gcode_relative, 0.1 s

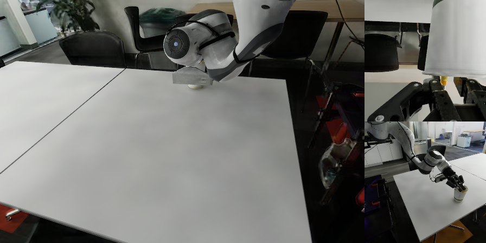R 630 -302 116, 3 -90 -44, 100 3 0, 27. Camera 460 494 427, 25 -75 -61, -96 -26 -7

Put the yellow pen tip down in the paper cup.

G4 P0
